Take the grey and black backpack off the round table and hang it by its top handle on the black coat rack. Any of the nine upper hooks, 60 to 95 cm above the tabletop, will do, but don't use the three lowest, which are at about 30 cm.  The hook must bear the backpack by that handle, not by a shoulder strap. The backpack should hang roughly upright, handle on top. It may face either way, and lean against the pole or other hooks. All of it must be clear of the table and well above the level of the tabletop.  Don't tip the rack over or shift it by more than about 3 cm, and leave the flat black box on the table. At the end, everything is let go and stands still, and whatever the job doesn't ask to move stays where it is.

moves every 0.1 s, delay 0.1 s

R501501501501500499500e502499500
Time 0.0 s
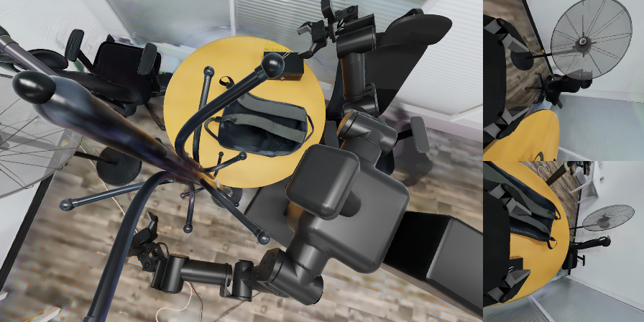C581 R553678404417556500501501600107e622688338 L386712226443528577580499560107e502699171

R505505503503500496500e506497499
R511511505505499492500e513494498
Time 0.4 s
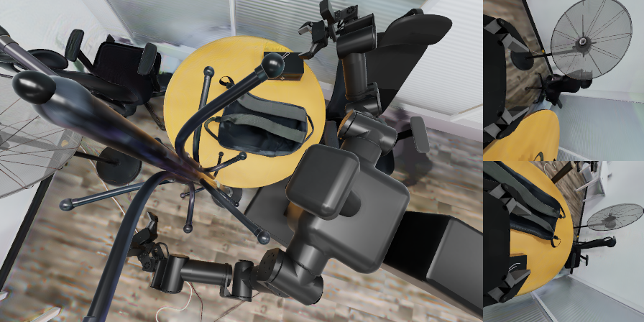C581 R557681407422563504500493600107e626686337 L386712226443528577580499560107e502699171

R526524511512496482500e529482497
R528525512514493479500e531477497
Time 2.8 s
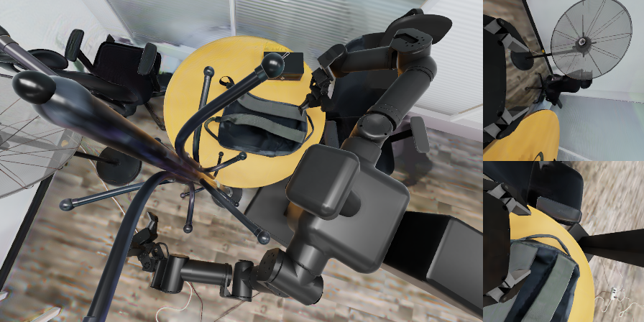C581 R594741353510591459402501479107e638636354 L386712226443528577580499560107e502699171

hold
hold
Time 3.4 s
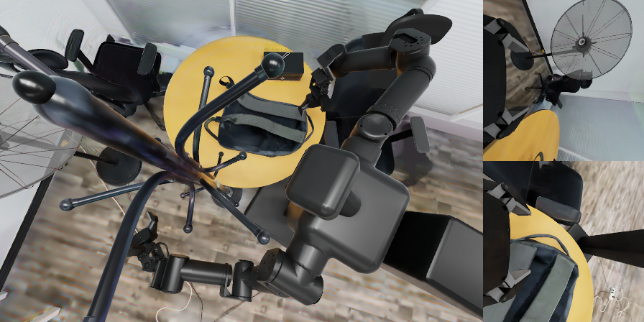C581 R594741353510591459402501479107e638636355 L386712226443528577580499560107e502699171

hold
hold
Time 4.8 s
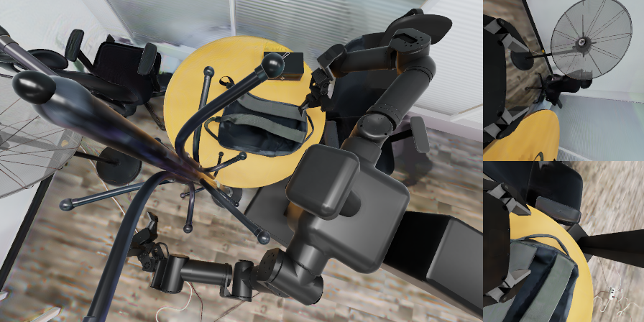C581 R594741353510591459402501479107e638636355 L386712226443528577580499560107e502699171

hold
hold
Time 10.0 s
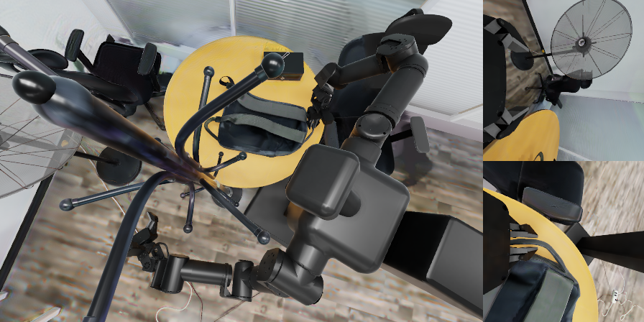C581 R601759345509591460402501480013e634639357 L386712226443528577580499560107e502699171

R501501500500501500488
R501500499500501500488
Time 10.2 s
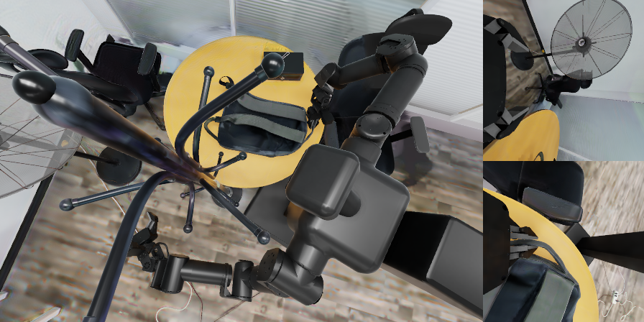C581 R601759345509591460402501480013e634639357 L386712226443528577580499560107e502699171

R501500499500500500488
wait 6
R497499502e499500500
R492496506501501499490e499500501
R485492512503502497490e498500501
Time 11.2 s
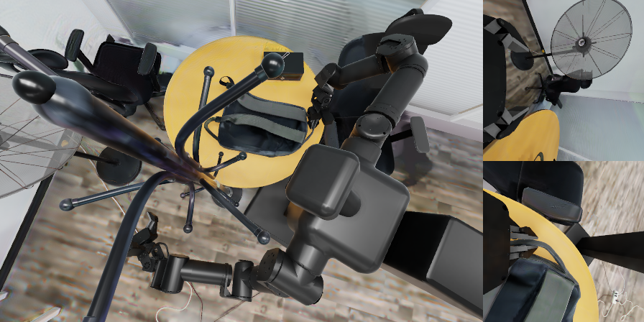C581 R601758345510591460402502480013e634639357 L386712226443528577580499560107e502699171

R476487518505502496490e497499502
R469480521505502496490e495499503
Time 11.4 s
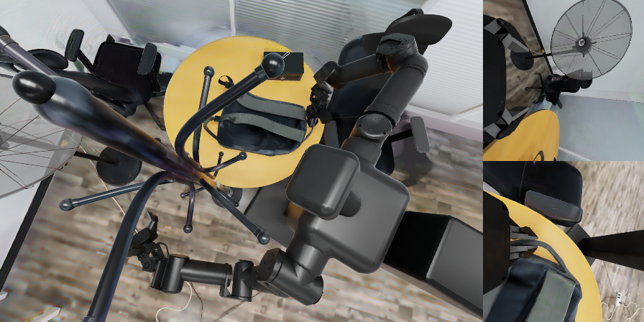C581 R598756348514592462402507482013e634639357 L386712226443528577580499560107e502699171

R466474521504503495490e495499503
R467468520503503494490e495499503
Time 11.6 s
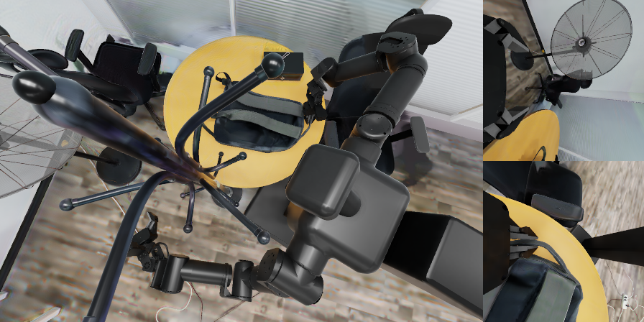C581 R592751352517592464402513484013e633639358 L386712226443528577580499560107e502699171

R468463518502502493490e495499503
R469458516502502493490e494498503
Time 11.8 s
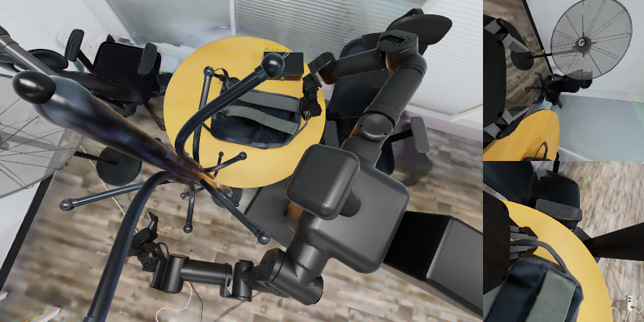C581 R588744355523591465403519486013e632638358 L386712226443528577580499560107e502699171

R472455512500502493490e495497503
R477453508499501493490e495497503
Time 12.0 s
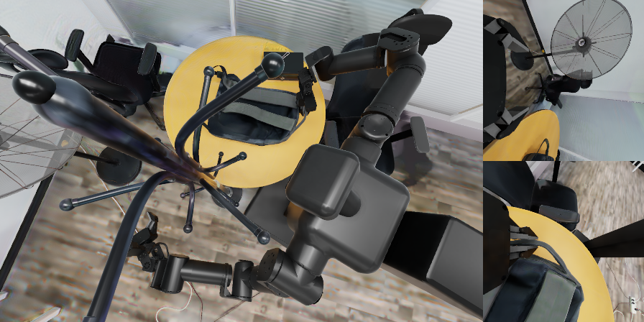C581 R583735357529589464404526488013e631638359 L386712226443528577580499560107e502699171

R481455505498500494490e496497503
R484458503498499495490e496498502
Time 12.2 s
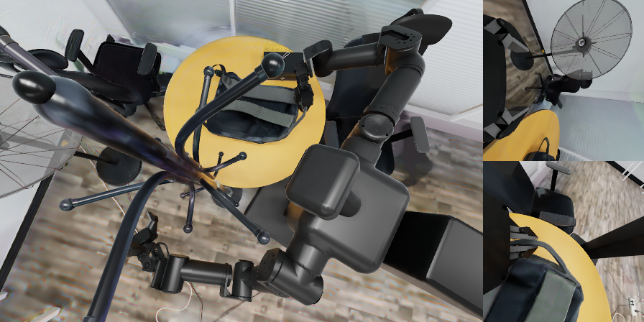C581 R580726358534586463406532487013e630637359 L386712226443528577580499560107e502699171

R488463501498499496490e497498502
R491471500498499497490e497499502
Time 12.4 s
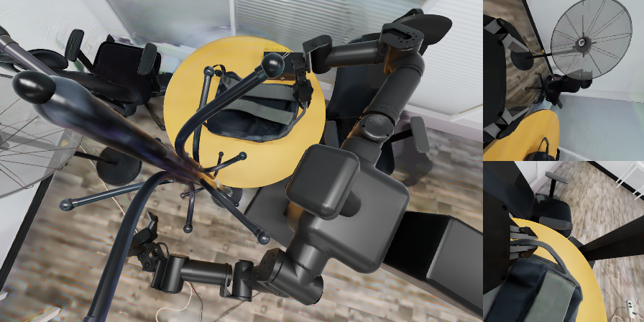C581 R579719358538584461408536486013e630637359 L386712226443528577580499560107e502699171

R493482501e498499501
R495492501e498500501
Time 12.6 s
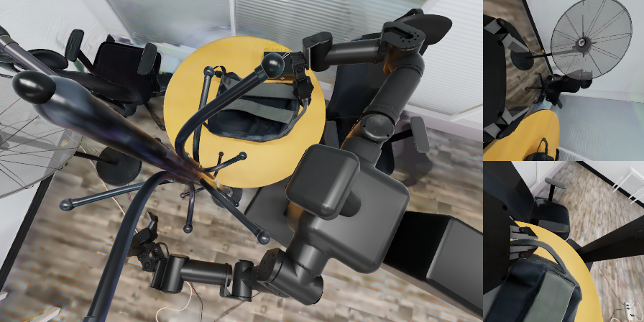C581 R578715358540583461408537485013e630637360 L386712226443528577580499560107e502699171

R496496501
R497498500
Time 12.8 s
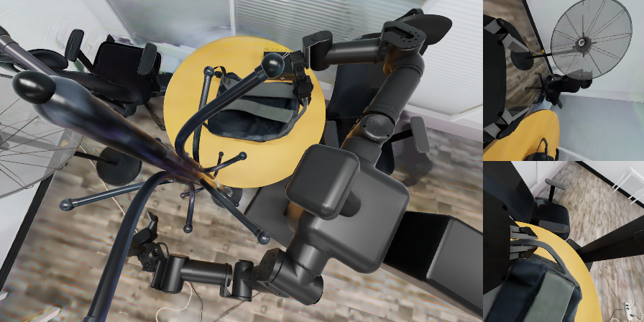C581 R578714358539583461408537485013e630637360 L386712226443528577580499560107e502699171

R497498500
R497498500
R497498501
R498499501
hold
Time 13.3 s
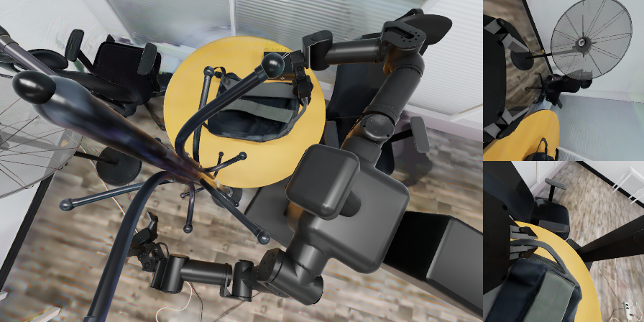C581 R578714358539583461408536485013e629637360 L386712226443528577580499560107e502699171

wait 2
R497499500499500500490e497501501
R491498500498503500490e494501503
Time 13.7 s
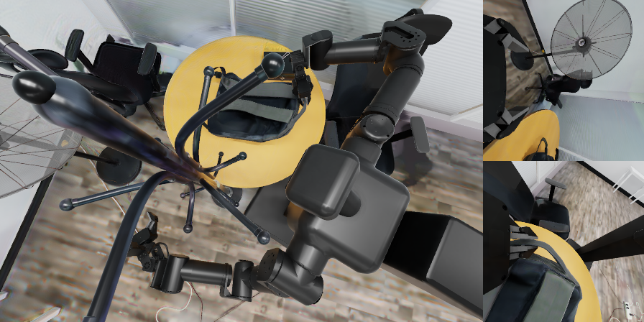C581 R577714358539583461408536485013e629637360 L386712226443528577580499560107e502699171

R484497499497506499490e490502505
R476494500496510499490e486502507
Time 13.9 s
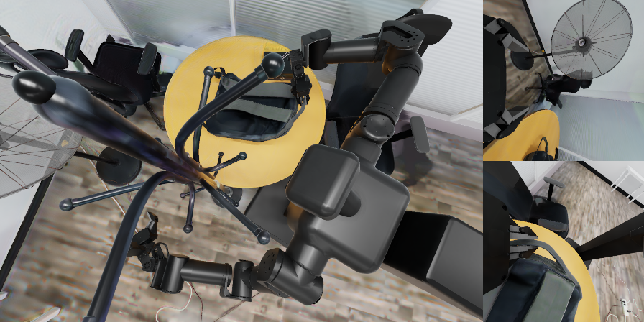C581 R573713358537582457407536488013e627637361 L386712226443528577580499560107e502699171

R468491500495513498490e481502509
R462487500494515497490e477501510
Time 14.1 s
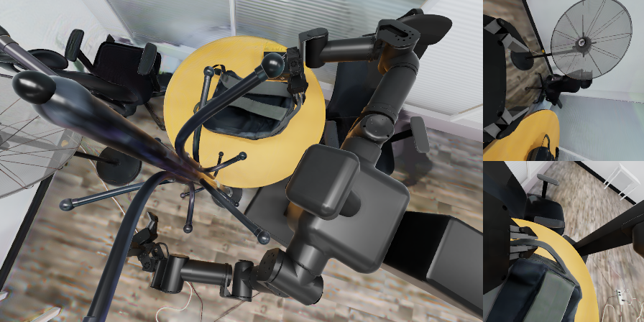C581 R567711357533580451407536496013e623638362 L386712226443528577580499560107e502699171

R456482501493517497490e472499511
R451477502492518496490e468495511
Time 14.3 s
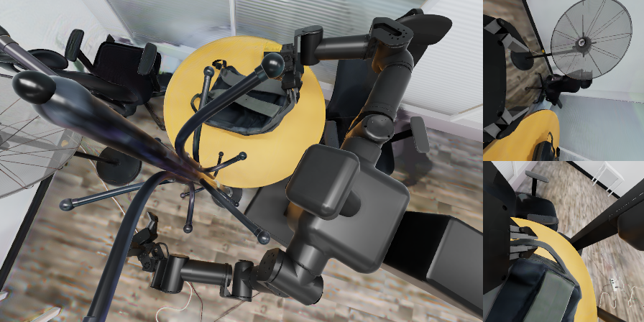C581 R558707357529576442408538505013e618637364 L386712226443528577580499560107e502699171

R447471503492519495490e464491511
R445465502491520493490e461487509
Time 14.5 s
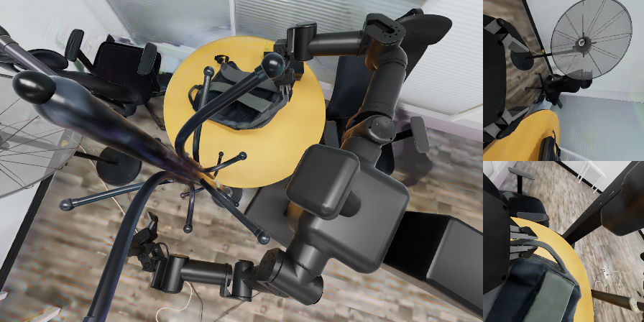C581 R547701357522571434411542515013e611636366 L386712226443528577580499560107e502699171

R445458502490520492490e460482507
R445452501490520491490e459477504
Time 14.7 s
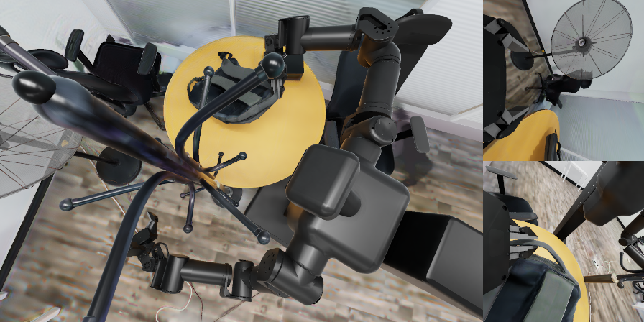C581 R536693356515564425416549525013e603633368 L386712226443528577580499560107e502699171

R446445500491520490490e460472501
R448438499491520490490e461467497
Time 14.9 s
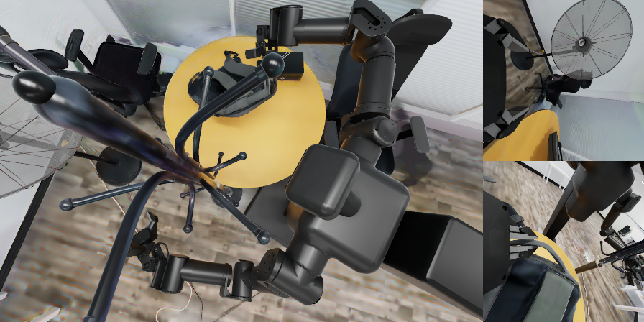C581 R524682356508557418425557533013e595627368 L386712226443528577580499560107e502699171

R450431497491519491490e464463493
R453426495491519491490e466459489
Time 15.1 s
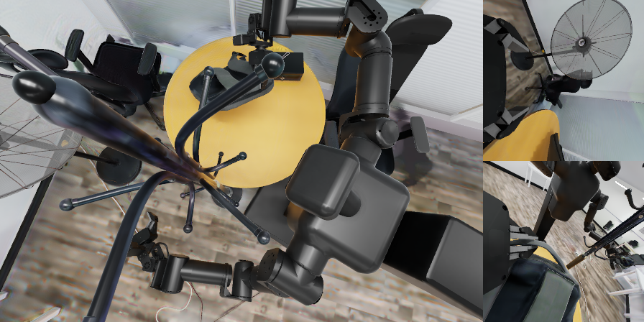C581 R514668355500550414434565538013e588620367 L386712226443528577580499560107e502699171

R458423492491518492490e470457485
R463420489492517493490e474456481
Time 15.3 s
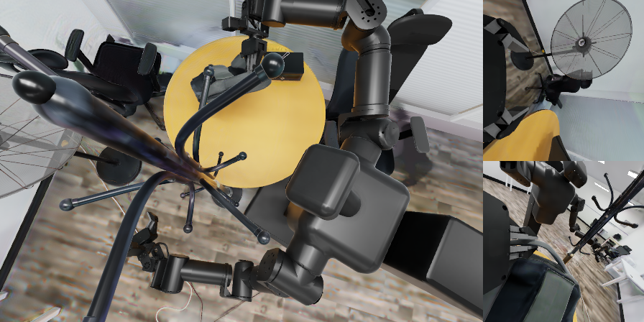C581 R505653352491543410444572541013e581612364 L386712226443528577580499560107e502699171

R469418486492516493490e479457478
R474418482492515495490e482458476
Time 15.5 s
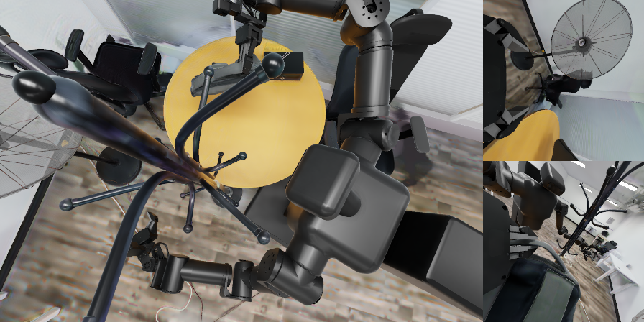C581 R498637349482538409453578542013e577604360 L386712226443528577580499560107e502699171

R479421480493513496490e486460474
R485425479494511497490e489464474
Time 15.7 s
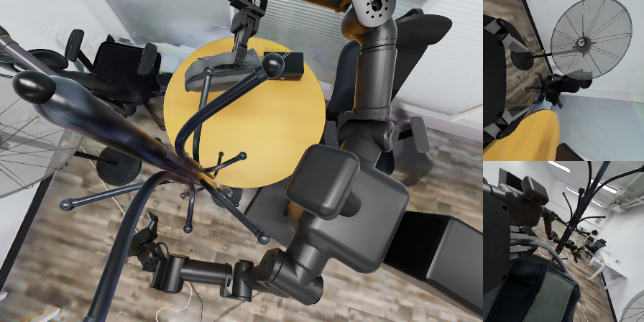C581 R494620345475533409459582541013e574596355 L386712226443528577580499560107e502699171

R489430477494510498490e493468474
R494437477494508499490e496472476
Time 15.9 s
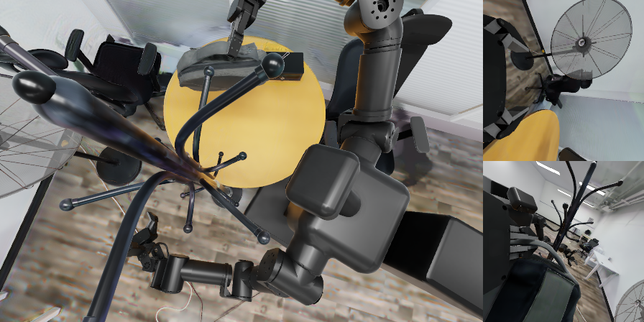C581 R491606339469528409463585538013e572590350 L386712226443528577580499560107e502699171

R497448480495507500490e498476478
R499458483496505500490e499482482
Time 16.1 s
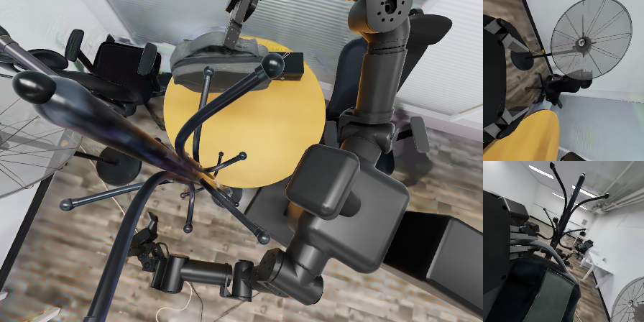C581 R490595335465524409465586536013e571585346 L386712226443528577580499560107e502699171

R500470489498504499490e499487487
R500482494e500493492
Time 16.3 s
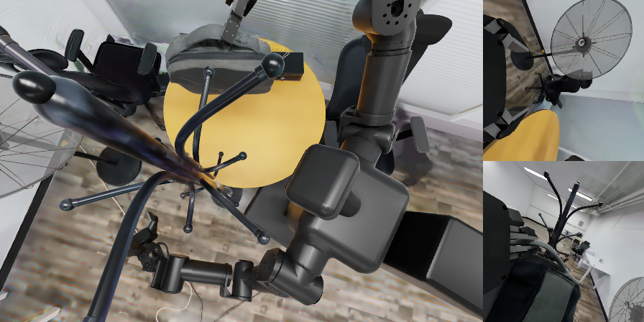C581 R490588332463523410466587536013e571582343 L386712226443528577580499560107e502699171

R500493498e501497497
hold
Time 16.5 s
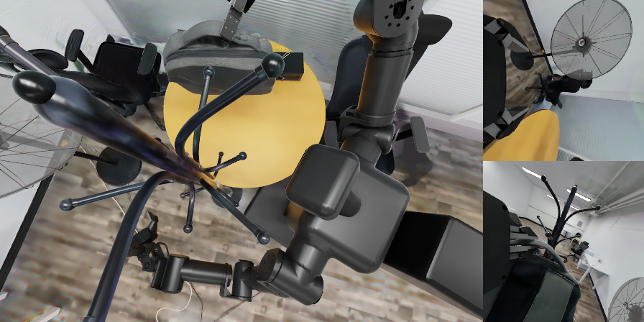C581 R490586331463523410467587536013e571581342 L386712226443528577580499560107e502699171

R501500502
hold
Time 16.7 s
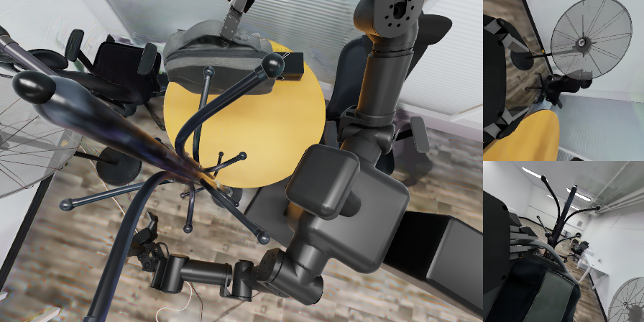C581 R490587331462523410467587536013e571581342 L386712226443528577580499560107e502699171

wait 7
R500499498e502499500
R500496491500500501490e505496498
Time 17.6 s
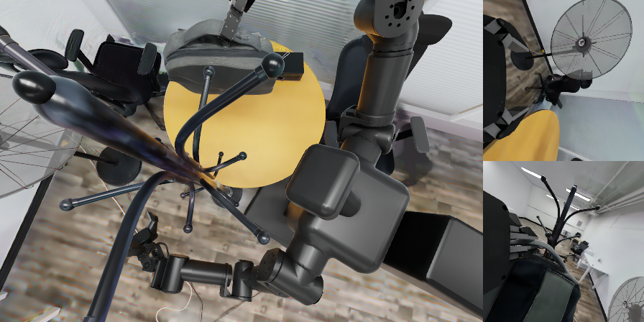C581 R491586331462523410467587536013e571581342 L386712226443528577580499560107e502699171

R500492483499500502490e508492495
R501488477e511488491
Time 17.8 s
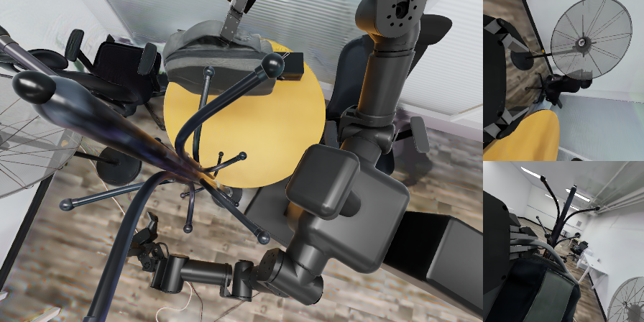C581 R490585328462521410466587535013e572580341 L386712226443528577580499560107e502699171

R502487474499501501490e512487489
R502486472499502501490e513487489
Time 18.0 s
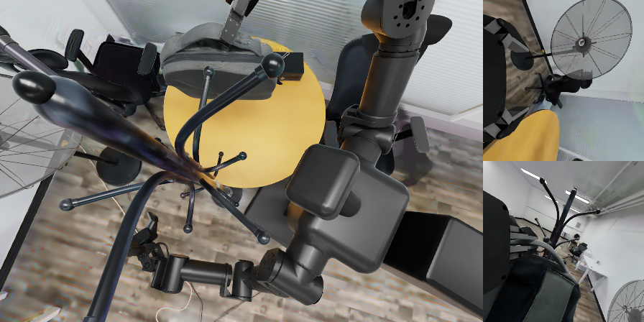C581 R491582323461520410466588534013e575577339 L386712226443528577580499560107e502699171

R503487475e513488489
R502490480500501500490e510490491
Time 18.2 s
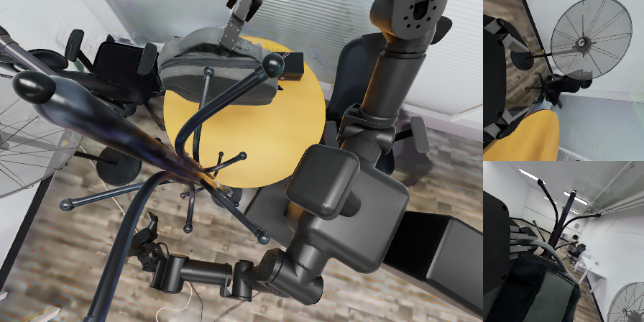C581 R491579318460518410465588534013e577575337 L386712226443528577580499560107e502699171

R501494487e506494494
R501498495e504497497
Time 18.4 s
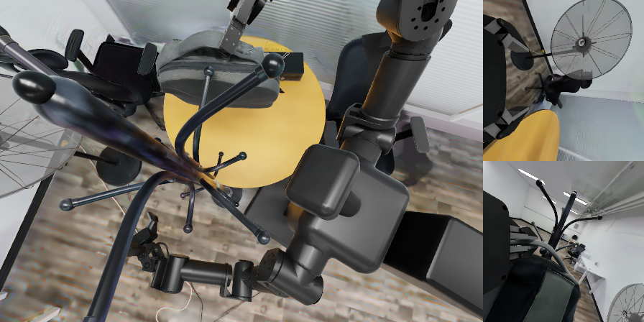C581 R492577315459518410465588533013e578574336 L386712226443528577580499560107e502699171

hold
R500501498
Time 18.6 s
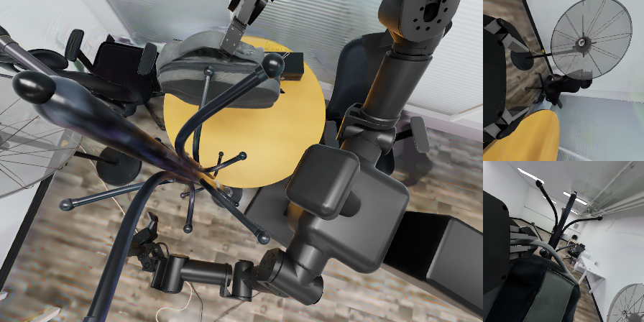C581 R492578315459518411466588534013e578574336 L386712226443528577580499560107e502699171

R499501498
hold
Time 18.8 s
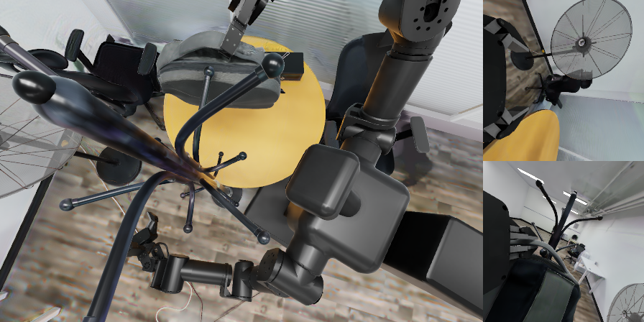C581 R492578315459518411466588534013e578574336 L386712226443528577580499560107e502699171

hold
hold
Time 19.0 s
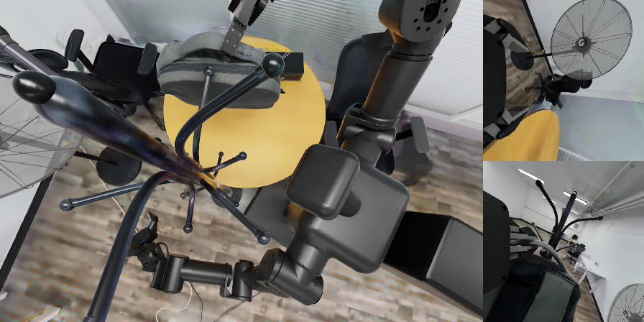C581 R492578315459519411466588534013e578573336 L386712226443528577580499560107e502699171

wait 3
R499502495
R499504490
R500505487
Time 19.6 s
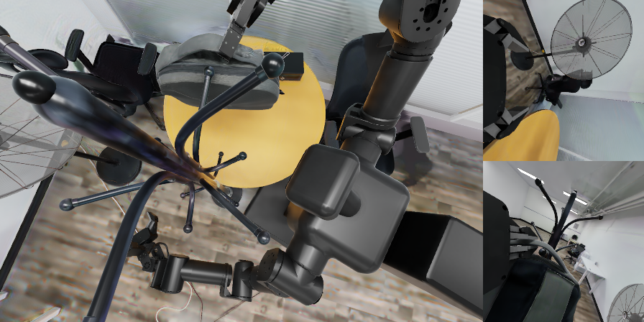C581 R491579313459518410466588533013e579573335 L386712226443528577580499560107e502699171

R501505487
R501505486e508491488
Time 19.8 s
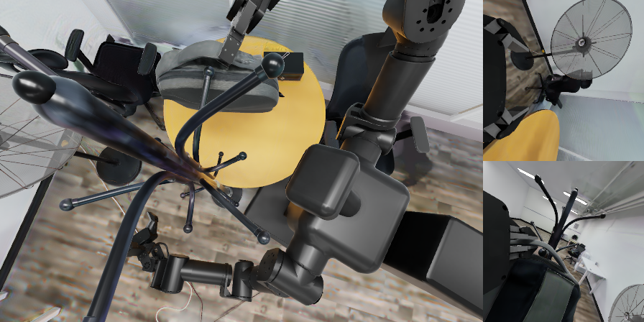C581 R491580310459518410466588533013e580572334 L386712226443528577580499560107e502699171

R501504486e507491487
R501503490
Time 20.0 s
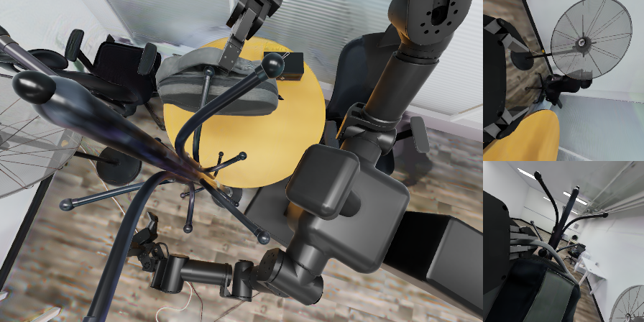C581 R491581307459518410466588533013e581571332 L386712226443528577580499560107e502699171

R500503491
R500504488
